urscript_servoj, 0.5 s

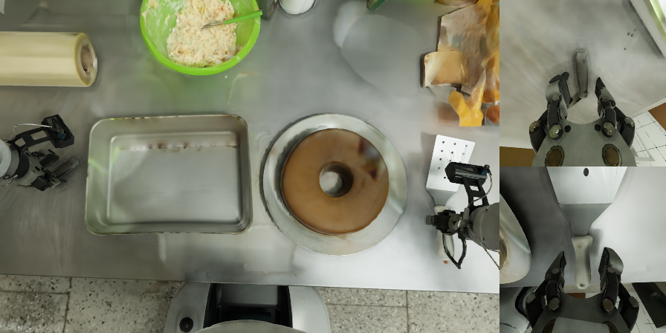R joints 41 7 -56 -118 -5 32 63, 281 -418 25, 9 -2 -100, -11 -99 1, 65. L joints -2 -13 22 -86 18 -37 -49, 361 467 19, 3 -11 -99, -75 -66 5, 44. Camera 244 14 822, 18 1 -98, 4 -100 0
servoj([0.7194, 0.1200, -0.9711, -2.0586, -0.0895, 0.5508, 1.1047]) # right
rq_move(118) # right
servoj([-0.0398, -0.2345, 0.3855, -1.4973, 0.3075, -0.6403, -0.8534]) # left
rq_move(161) # left

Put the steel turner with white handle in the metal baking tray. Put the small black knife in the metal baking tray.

servoj([0.7185, 0.1203, -0.9728, -2.0552, -0.0878, 0.5345, 1.1043]) # right
rq_move(255) # right
servoj([-0.0366, -0.2415, 0.3866, -1.4875, 0.3056, -0.6431, -0.8513]) # left
rq_move(255) # left
